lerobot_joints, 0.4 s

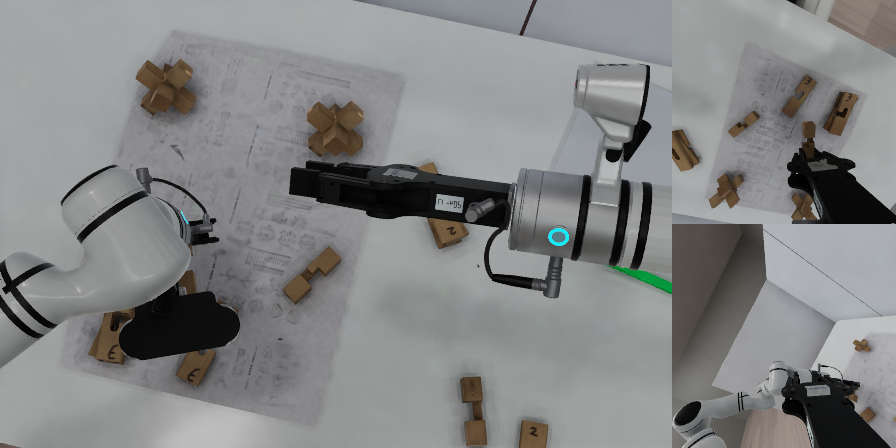R joints 45 103 -85 -62 112 82 -19, 359 51 362, -5 98 -17, 51 -12 -85, 30. L joints -34 -112 -70 -85 -19 92 297, 364 209 57, 25 11 -96, -41 91 0, 19. Camera 157 -17 949, 28 7 -96, 26 -97 0
{"right_j1.pos": 45.1, "right_j2.pos": 103.3, "right_j3.pos": -85.5, "right_j4.pos": -61.9, "right_j5.pos": 111.7, "right_j6.pos": 82.3, "right_j7.pos": -19.3, "right_grip.pos": 48, "left_j1.pos": -34.4, "left_j2.pos": -111.9, "left_j3.pos": -70.3, "left_j4.pos": -85.3, "left_j5.pos": -19.1, "left_j6.pos": 91.9, "left_j7.pos": 297.4, "left_grip.pos": 30}

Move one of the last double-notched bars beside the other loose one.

{"right_j1.pos": 45.1, "right_j2.pos": 103.3, "right_j3.pos": -85.5, "right_j4.pos": -61.9, "right_j5.pos": 111.7, "right_j6.pos": 82.3, "right_j7.pos": -19.3, "right_grip.pos": 49, "left_j1.pos": -40.0, "left_j2.pos": -120.9, "left_j3.pos": -65.3, "left_j4.pos": -83.7, "left_j5.pos": -13.9, "left_j6.pos": 99.6, "left_j7.pos": 272.5, "left_grip.pos": 0}
